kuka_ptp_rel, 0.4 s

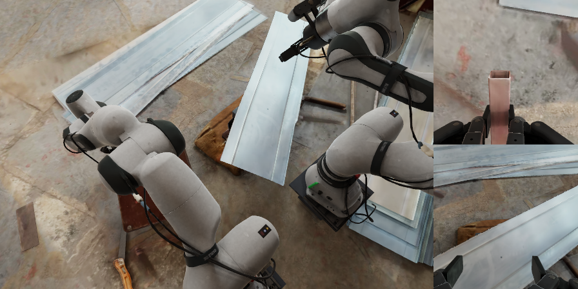R joints -1 -64 -10 -163 -6 127 -5, 350 -306 556, 48 1 -88, -1 -100 -1, 89. L joints 2 62 3 -73 -7 123 -13, 677 284 102, -19 -8 -98, 36 -93 0, 25. Camera -11 314 1221, 35 -30 -89, -64 -77 1

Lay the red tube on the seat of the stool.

L: PTP_REL {A1 -0.09, A2 -4.29, A3 0.19, A4 -2.41, A5 0.14, A6 -1.83, A7 -0.06}
L: GRIP(0.4)
